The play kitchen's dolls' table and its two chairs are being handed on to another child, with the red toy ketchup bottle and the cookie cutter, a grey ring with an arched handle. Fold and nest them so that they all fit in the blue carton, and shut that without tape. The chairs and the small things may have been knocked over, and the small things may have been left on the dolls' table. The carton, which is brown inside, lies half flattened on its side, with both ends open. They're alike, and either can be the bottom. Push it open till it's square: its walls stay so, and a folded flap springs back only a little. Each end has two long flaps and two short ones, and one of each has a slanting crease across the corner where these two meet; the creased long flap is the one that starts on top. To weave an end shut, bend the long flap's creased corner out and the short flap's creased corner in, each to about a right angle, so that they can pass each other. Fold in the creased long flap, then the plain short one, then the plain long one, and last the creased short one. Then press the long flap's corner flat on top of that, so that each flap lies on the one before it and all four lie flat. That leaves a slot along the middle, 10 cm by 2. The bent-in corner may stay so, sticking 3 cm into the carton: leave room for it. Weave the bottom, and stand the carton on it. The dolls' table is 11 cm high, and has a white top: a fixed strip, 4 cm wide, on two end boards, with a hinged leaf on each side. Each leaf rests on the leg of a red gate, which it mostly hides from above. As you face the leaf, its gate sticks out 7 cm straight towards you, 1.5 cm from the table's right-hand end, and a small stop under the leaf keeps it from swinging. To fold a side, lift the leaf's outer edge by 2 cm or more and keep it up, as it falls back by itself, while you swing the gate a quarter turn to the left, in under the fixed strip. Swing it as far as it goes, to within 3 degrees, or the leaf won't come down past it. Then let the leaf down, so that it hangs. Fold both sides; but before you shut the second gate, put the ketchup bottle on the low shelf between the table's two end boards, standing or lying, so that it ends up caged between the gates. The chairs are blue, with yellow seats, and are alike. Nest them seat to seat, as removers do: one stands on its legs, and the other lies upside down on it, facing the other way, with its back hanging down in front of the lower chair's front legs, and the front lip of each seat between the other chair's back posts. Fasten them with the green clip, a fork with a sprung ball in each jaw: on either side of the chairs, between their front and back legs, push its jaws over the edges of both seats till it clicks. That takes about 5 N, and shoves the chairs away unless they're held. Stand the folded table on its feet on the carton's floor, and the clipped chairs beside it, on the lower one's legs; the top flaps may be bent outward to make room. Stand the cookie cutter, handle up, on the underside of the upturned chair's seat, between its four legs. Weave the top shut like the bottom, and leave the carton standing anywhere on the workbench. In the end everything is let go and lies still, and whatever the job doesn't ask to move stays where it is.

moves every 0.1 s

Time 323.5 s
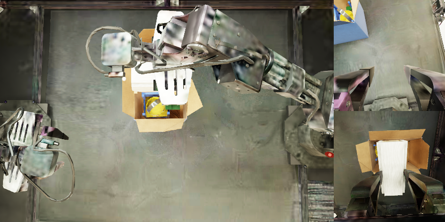C584 R496629284475597503497496600041 L441649243546588492518500598049

R494531531499500495490
R493535525499499494490
R493535519498499495490
R494537515498499494490
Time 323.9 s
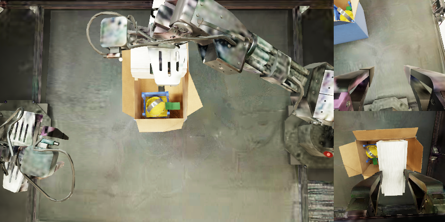C584 R494637293478598503498496600041 L441649243546588492518500598049

R495541513497499493490
R497548508497499494490
R498553504498499495490
R500541501499499496490
